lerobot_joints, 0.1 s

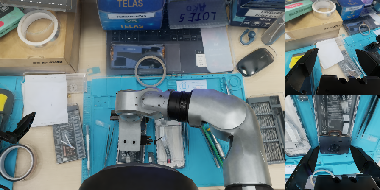R joints -94 -18 89 14 -13 -10 71, 230 33 26, -2 -1 -100, 7 100 -1, 67. L joints -6 47 54 -43 2 86 -83, 223 278 177, 77 -31 -57, -35 -94 4, 82. Camera 118 8 687, 26 0 -97, 1 -100 0
{"right_j1.pos": -94.0, "right_j2.pos": -17.7, "right_j3.pos": 89.5, "right_j4.pos": 14.1, "right_j5.pos": -12.8, "right_j6.pos": -9.9, "right_j7.pos": 70.6, "right_grip.pos": 83, "left_j1.pos": -6.2, "left_j2.pos": 47.1, "left_j3.pos": 53.5, "left_j4.pos": -43.3, "left_j5.pos": 2.2, "left_j6.pos": 85.9, "left_j7.pos": -83.3, "left_grip.pos": 100}

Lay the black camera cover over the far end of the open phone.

{"right_j1.pos": -93.7, "right_j2.pos": -17.6, "right_j3.pos": 89.9, "right_j4.pos": 14.2, "right_j5.pos": -13.0, "right_j6.pos": -10.1, "right_j7.pos": 70.5, "right_grip.pos": 69, "left_j1.pos": -6.2, "left_j2.pos": 47.1, "left_j3.pos": 53.5, "left_j4.pos": -43.3, "left_j5.pos": 2.2, "left_j6.pos": 85.9, "left_j7.pos": -83.3, "left_grip.pos": 100}
